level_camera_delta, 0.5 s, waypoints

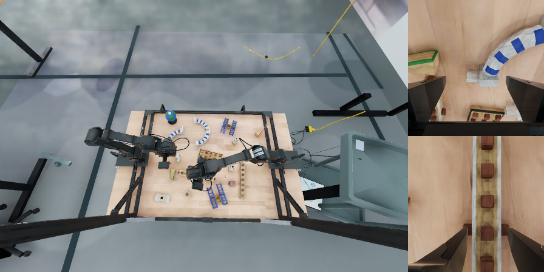R -47 987 180, -33 94 6, 18 0 98, 36. L -219 968 291, 26 97 0, 3 -1 100, 80. Camera 1046, 0 91 41, 100 0 0

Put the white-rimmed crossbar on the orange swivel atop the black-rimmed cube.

R499510501500500500499 L500500500500500500499
